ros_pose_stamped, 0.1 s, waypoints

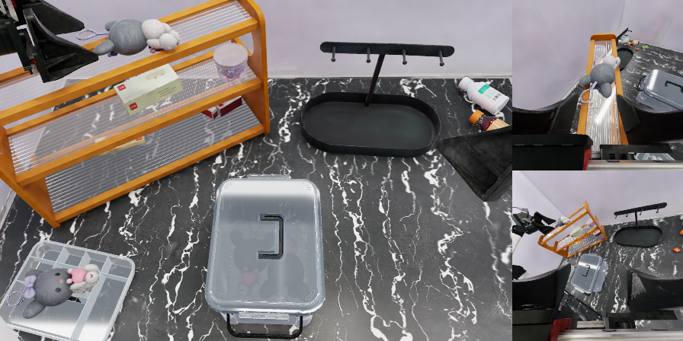R 261 -196 369, 87 46 -18, 32 -80 -50, 92. L 493 305 329, 54 -82 -19, -84 -54 -5, 77. Camera 4 0 705, 56 7 -83, 4 -100 -6
right_pose: {position: {x: 0.2606, y: -0.1964, z: 0.3691}, orientation: {x: -0.768, y: 0.019, z: -0.558, w: 0.314}}
right_gripper: {position: 0.0922}
left_pose: {position: {x: 0.4925, y: 0.3053, z: 0.3288}, orientation: {x: 0.668, y: -0.385, z: 0.568, w: 0.288}}
left_gripper: {position: 0.0768}

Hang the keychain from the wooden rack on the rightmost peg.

right_pose: {position: {x: 0.2606, y: -0.1964, z: 0.3693}, orientation: {x: -0.768, y: 0.019, z: -0.558, w: 0.314}}
left_pose: {position: {x: 0.4987, y: 0.3082, z: 0.3230}, orientation: {x: 0.673, y: -0.383, z: 0.561, w: 0.293}}
left_gripper: {position: 0.0777}
